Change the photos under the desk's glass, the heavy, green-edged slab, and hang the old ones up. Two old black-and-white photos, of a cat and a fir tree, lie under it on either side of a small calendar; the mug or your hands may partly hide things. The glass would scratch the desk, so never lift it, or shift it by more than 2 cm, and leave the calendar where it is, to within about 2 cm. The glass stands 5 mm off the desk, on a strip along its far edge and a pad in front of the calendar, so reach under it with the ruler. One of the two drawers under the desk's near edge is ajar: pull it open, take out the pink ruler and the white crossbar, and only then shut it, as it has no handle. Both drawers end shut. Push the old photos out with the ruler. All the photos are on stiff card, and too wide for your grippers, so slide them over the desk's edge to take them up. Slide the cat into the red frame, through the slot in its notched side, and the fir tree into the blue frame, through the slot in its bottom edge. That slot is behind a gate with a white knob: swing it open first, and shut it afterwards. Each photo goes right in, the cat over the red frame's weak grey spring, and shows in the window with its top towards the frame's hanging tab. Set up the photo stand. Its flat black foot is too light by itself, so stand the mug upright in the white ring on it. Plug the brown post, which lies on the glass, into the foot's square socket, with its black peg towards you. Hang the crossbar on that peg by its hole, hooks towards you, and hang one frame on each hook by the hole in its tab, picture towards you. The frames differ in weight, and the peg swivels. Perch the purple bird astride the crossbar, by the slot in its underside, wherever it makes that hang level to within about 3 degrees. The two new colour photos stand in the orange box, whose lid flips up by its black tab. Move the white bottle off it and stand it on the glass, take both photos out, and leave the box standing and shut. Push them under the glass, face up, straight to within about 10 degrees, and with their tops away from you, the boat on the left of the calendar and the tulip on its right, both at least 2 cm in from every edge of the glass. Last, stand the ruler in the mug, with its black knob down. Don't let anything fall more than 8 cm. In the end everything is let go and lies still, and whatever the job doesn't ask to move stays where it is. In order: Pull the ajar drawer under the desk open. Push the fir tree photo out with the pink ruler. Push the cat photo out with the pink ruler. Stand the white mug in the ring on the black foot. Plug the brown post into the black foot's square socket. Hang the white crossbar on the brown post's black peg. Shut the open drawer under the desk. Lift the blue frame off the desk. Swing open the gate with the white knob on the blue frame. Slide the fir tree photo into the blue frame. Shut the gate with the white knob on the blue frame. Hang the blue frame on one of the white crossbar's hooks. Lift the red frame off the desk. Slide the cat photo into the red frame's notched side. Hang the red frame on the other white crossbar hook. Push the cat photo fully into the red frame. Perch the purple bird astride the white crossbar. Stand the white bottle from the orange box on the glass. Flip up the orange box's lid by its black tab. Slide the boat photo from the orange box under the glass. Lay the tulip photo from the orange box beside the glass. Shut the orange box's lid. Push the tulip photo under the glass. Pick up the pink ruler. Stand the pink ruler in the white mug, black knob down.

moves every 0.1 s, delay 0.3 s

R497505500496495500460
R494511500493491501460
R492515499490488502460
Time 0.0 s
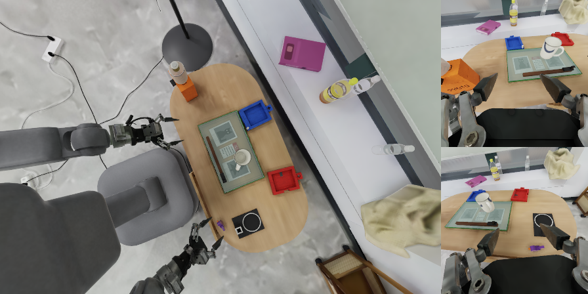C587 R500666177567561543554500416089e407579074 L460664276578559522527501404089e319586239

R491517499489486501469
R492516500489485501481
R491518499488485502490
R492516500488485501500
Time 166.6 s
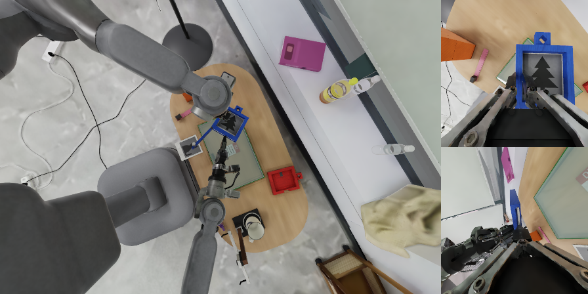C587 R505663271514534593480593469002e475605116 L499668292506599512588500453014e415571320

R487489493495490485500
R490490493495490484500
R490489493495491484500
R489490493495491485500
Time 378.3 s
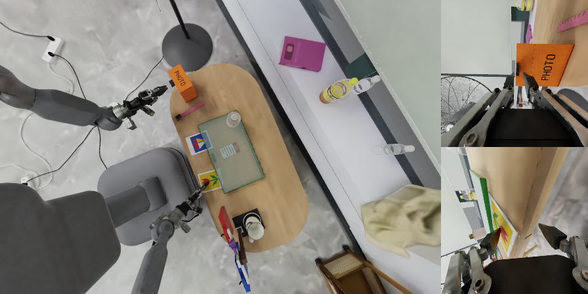C587 R481720210557554561463584460084e435611102 L436677329584502554499600498019e341591291

R480501492
R486496494e487495493
R493492496e489494491
R495492496
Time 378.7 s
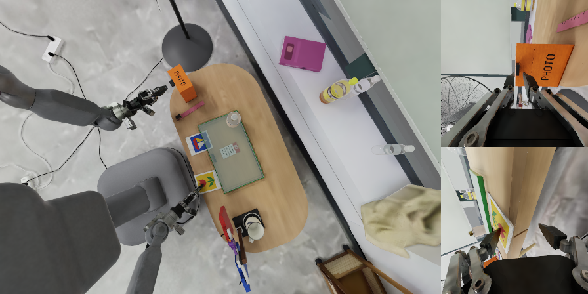C587 R474720208557554561463584460084e432610101 L436677329584502554499600498019e341591291

R493494496
R490496495
R494497497
R495497498
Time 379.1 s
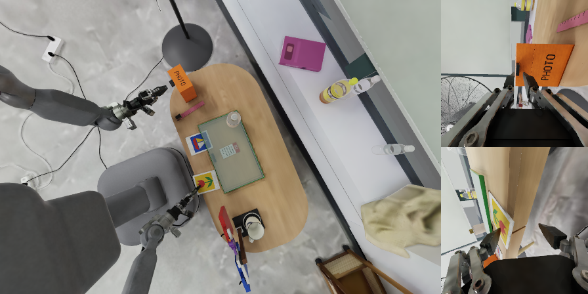C587 R470718206557555561463584460084e428609098 L436677329584502554499600498019e341591291

R495497499e489497498
R493497498e487497497
R493498496
R494498497
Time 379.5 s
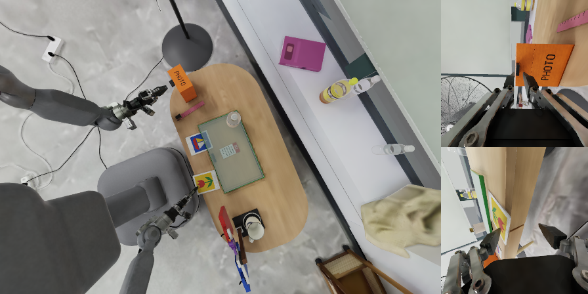C587 R468717205557555561463584460084e427608097 L436677329584502554499600498019e341591291

R497498499
R500498500
R502498501
R502498501
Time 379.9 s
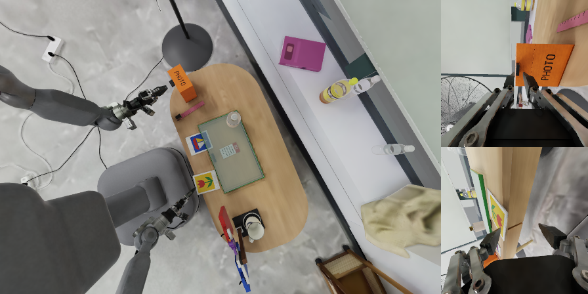C587 R465717203557555561462583460084e423607097 L436677329584502554499600498019e341591291

R502498501
R501498501
R501498500
R501498500
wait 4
R501498497503497499460
R500497495505495497460
R501500489504495497460
R501500491504495497468
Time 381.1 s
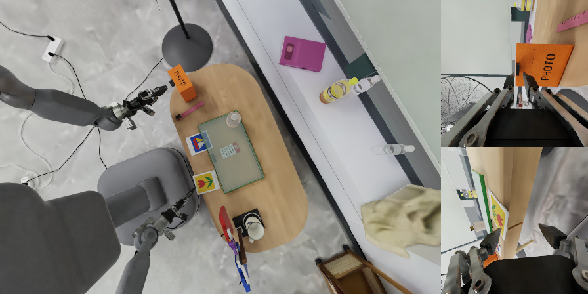C587 R465716204557554563463584461079e423607096 L436677329584502554499600498019e341591291

R502499492504495496479
R501499492504495496489
R500499492505495497500
R500499491505495497500
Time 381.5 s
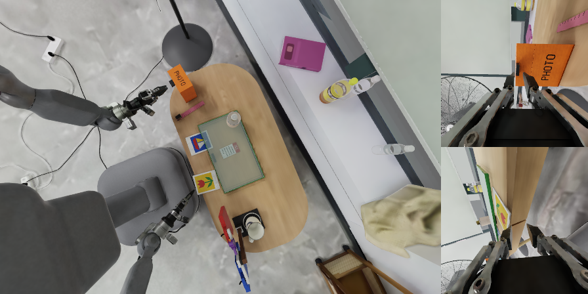C587 R464714201554546570470589465031e425606094 L436677329584502554499600498019e341591291

R501499491505494496500
R502499491505494496500
R507499491507492495500
R510497492510490493500
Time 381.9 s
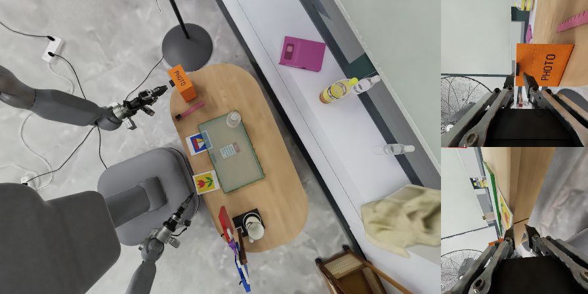C587 R464713199551537578477593471024e427606094 L436677329584502554499600498019e341591291

R515498491510490492500
R515499493509489493500
R514502501506492495500
R513504507503497497500
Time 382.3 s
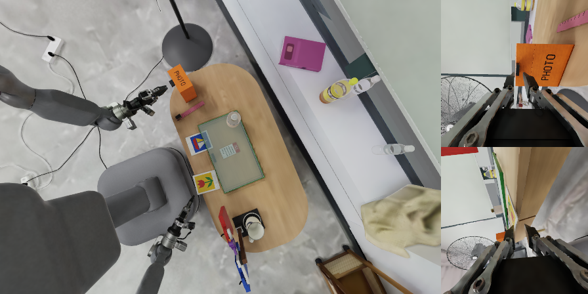C587 R466710196543522588488598482024e431608098 L436677329584502554499600498019e341591291

R508502512502498498500
R504501507
R504501505
R502501506
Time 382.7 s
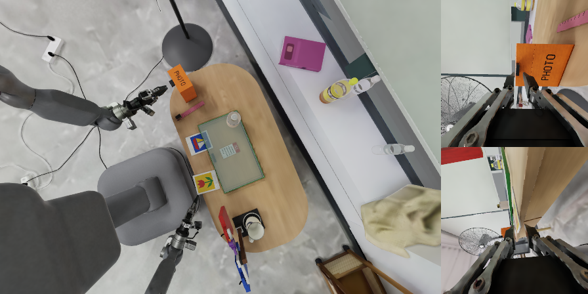C587 R471709196536511593496599490024e437613105 L436677329584502554499600498019e341591291

R503501508
R503501509
R503501509e496503506
R502501507e496503505
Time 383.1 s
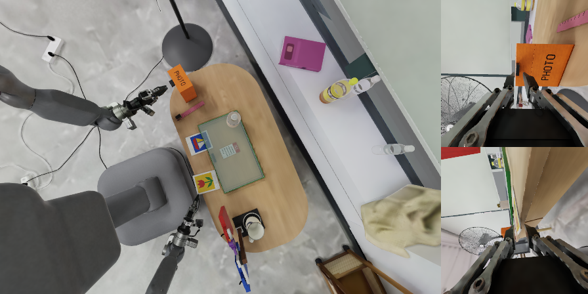C587 R472710198535511593496599490024e437614108 L436677329584502554499600498019e341591291

R503501502
R500502499
hold
hold
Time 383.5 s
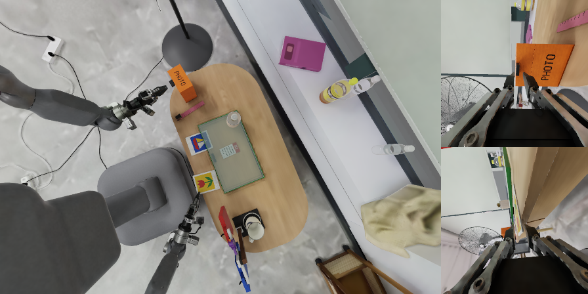C587 R473710201535510593497599490024e437615109 L436677329584502554499600498019e341590291

hold
R500501500500500501476 L503495494497501502507
R500501500500500501476 L506491489494503504507
R500501500500500500484 L509484483492505505505
L511481479491506506500
R492494497 L512479476490506506500
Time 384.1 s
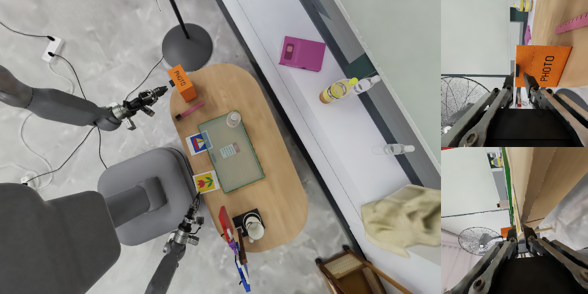C587 R473710201535510593496599490010e437615109 L436676328584506553496600495023e340588293

R484486493 L512479476490506506500
R483475494499498499497 L511482478491505506500
R488466498499497498498 L509484481492504505500
R494462502500497497498 L508485484493504504500e502476512
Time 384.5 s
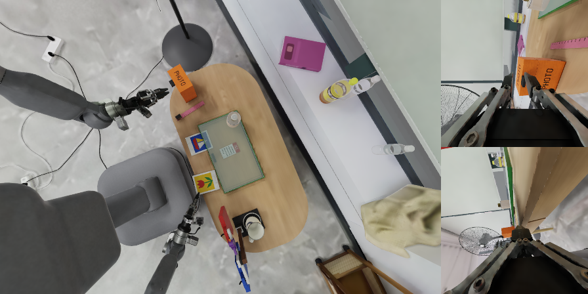C587 R472708201535510593497599490003e436613106 L441670321587520545487598483026e338574303

R495467508498493493498 L510485481492505505500
R496471513496489488498 L513483477491505506500
R500471516496487487498e515484483 L516483471490506506500
R501471516496487487498e516484485 L517485467490506506500
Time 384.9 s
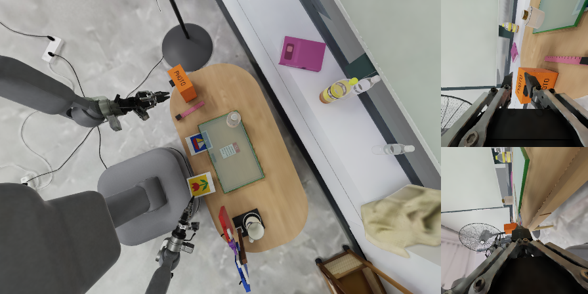C587 R467697200531512594501599487003e437605093 L444664314587532537478594473026e340562310

R504471515497489487498 L517488466490505505500
R502473515497489487498 L518490466491505505500
R501481511498493492498 L513493479495503503500
R501481510498493492498 L514494479496503502500
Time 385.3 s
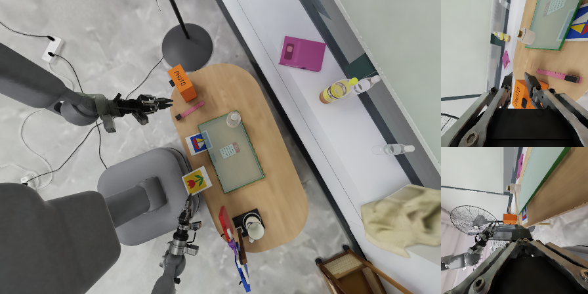C587 R466687205516514598522596482003e442598086 L450659302586544525467586462026e344552316

R498480512496489489498 L514499472494504504500
R502481510498492492498 L513496479495503502500
R503480510498493492498 L513496479495502502500
R498480512496490489498 L515499473493503505500
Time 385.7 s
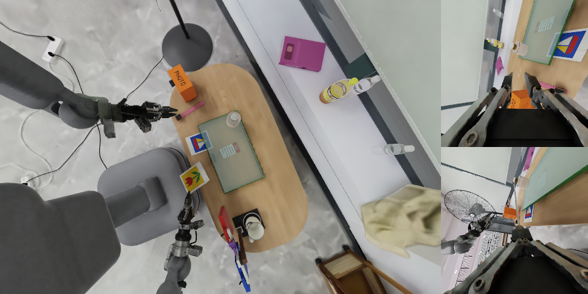C587 R465680209506518598538591481003e449593083 L455658291584552516459580456026e345551317

R501481510498492492498 L513497479495503503500
R501479511498492492498 L514495482495503502500
R498479512495489489498 L513500477492505505500
R502473515496488486498 L515497477490505506500
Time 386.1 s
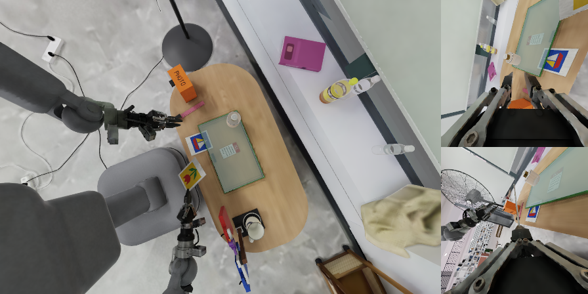C587 R465673213496522597551584483003e455588080 L460658281582557508453573451026e345554317

R505475514497488486498 L514496482491505506500
R506481511496487487498 L513495485491506505500
R509484510495487487498 L511496489491505505500
R513488508496488486498 L509498493491505506500
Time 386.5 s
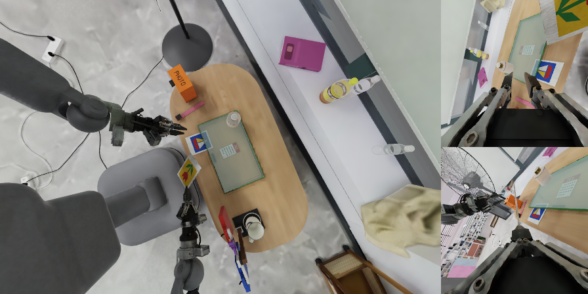C587 R465666218486530594567573487003e461583079 L464659272576564495443562446026e347556317

R514492506496488486498 L509500494491505506500
R516498502495488486498 L510499496492505506500
R518499502496488486498 L509499494492505506500
R520502501496488487498e513502509 L510499494492505505500
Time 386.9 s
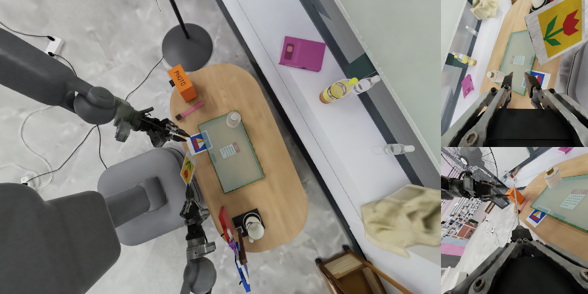C587 R468661221476540588581559496003e467581080 L468658265569569478434548443026e349557318

R521504501495488487498 L510500494491504506500
R522503501496488487498 L510500495491504506500
R521502501496488487498 L510499495491505505500
R521505500495488487498 L510500495491505506500e509525494
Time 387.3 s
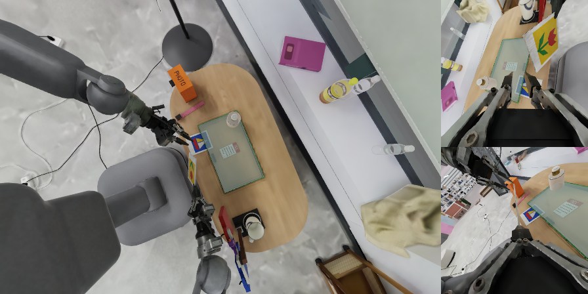C587 R474663220469552580590542508003e473580083 L470658261560571463425533443026e351561317

R520504501495488486498 L510501495491504506500e511527493
R520504501495488486498 L511500495491504506500
R519503501496487487498 L509501495492504506500
R519504501496488488498 L510503493492504506500
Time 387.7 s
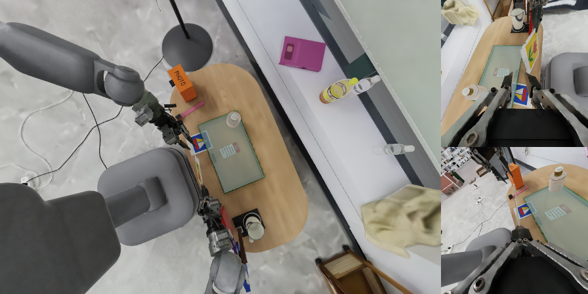C587 R482666219467564570594525522003e479580088 L472658256549570448418517446026e354570316

R518503501496490489498 L508505492493504506500
R512502501497493492498 L508504495495502504500
R508501501498495495498 L506505497
R505501500498496496498 L503507497
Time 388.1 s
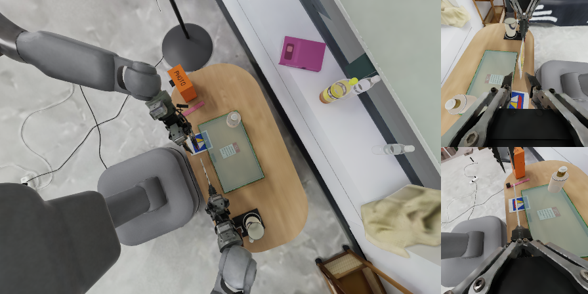C587 R489668219468574560592509538003e485580093 L476658251539566436413503450026e361579314

R505501500499497497498 L502507496
R504501500499497497498 L503506497
R504501500499497497498 L503506497
R503500501499497497498 L503506497
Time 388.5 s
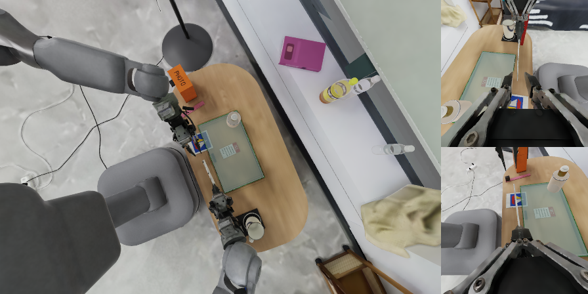C587 R493669219470578555590503544003e488579096 L478660249537564433413500451026e364584312

R503501501499497498498 L502505498
L501503500
L501502501
L501501501
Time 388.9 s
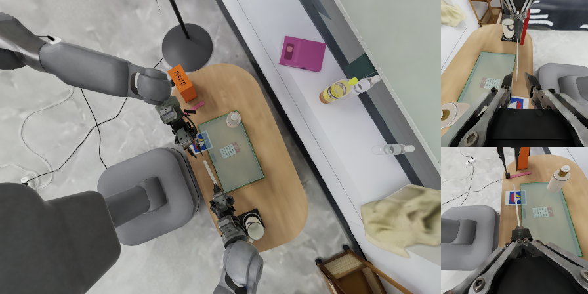C587 R494669219472580553588500547003e489579097 L479661247537564433413500451026e365586311

L500501502
L500501502
L500502502
L500502502
L500501502
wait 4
L503507495
L505512490
L503509490
L503507493500499499500
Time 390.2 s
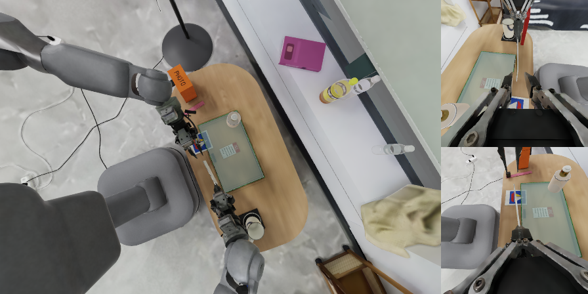C587 R494669219471580552588500548003e490579097 L479662247537565433413500451026e366587311

L505508494
L502508491
L501506495
L502504496
